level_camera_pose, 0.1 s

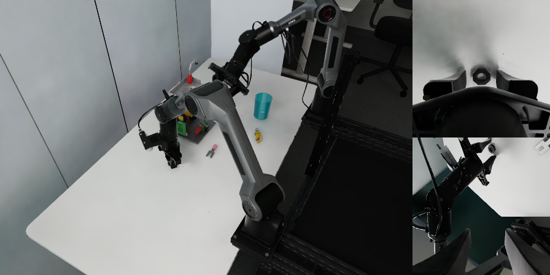R 44 607 838, -47 51 -72, 78 62 -8, 44. L -126 834 762, -2 100 -1, 40 0 -92, 44. Camera 851, 0 69 73, 100 0 0
R511652460453551428578562492044 L468709440498600499540500408044

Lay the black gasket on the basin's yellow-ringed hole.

L469709440499600500541500409000
